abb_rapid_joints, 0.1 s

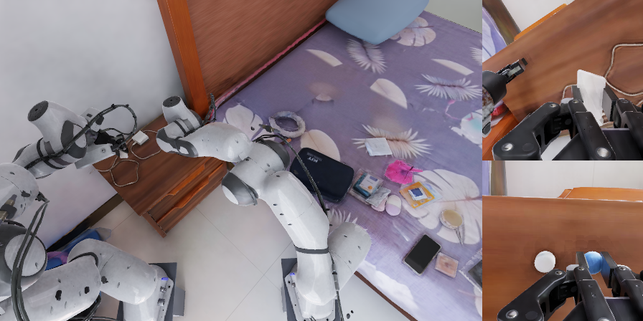R joints 42 56 -2 -67 3 122 -8, 570 186 26, -4 -1 -100, -72 69 2, 22. L joints -25 -27 43 -146 0 134 1, 442 393 250, 21 -26 -94, -21 93 -31, 29. Camera -141 -49 1135, 51 -1 -86, -3 -100 -1
T_ROB_R: MoveAbsJ [42.1,56.5,-2.3,-67.0,3.3,121.6,-8.2], vmax, fine, tool0;
T_ROB_R: g_MoveTo 22.3;
T_ROB_L: MoveAbsJ [-25.0,-26.5,43.2,-146.4,-0.4,134.0,1.3], vmax, fine, tool0;
T_ROB_L: g_MoveTo 28.6;

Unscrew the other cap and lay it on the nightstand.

T_ROB_R: MoveAbsJ [43.2,59.8,-2.9,-64.3,2.9,123.9,-6.1], vmax, fine, tool0;
T_ROB_R: g_MoveTo 0.0;
T_ROB_L: MoveAbsJ [-23.5,-24.8,42.1,-147.5,1.5,134.5,-1.1], vmax, fine, tool0;
T_ROB_L: g_MoveTo 0.2;
